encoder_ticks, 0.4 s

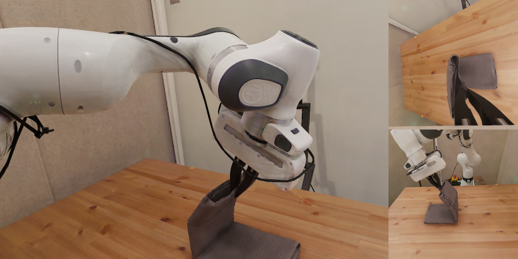R joints -33 23 -1 -76 23 86 19, 576 -266 195, 4 44 -90, -15 -88 -44, 9. Camera 80 -545 500, 77 59 -27, 57 -81 -12
1672,2315,2035,1186,2305,3032,2263,9

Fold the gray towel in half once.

1576,2498,2041,1362,2366,2965,2170,0
